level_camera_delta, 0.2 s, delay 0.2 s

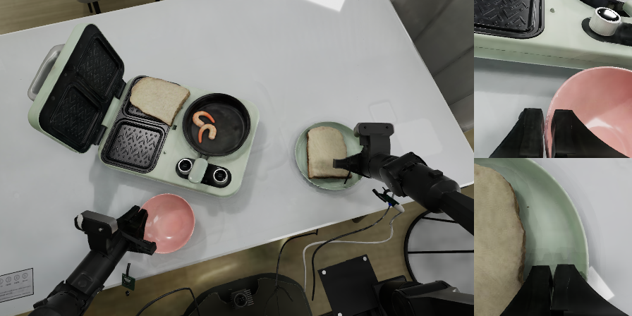R 298 729 245, 2 91 42, 100 -2 0, 0. L -218 704 110, 33 51 79, 94 -15 -30, 4. Camera 762, 0 95 32, 100 0 0

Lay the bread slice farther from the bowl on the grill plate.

R488508501500501502516 L500503498498501502496
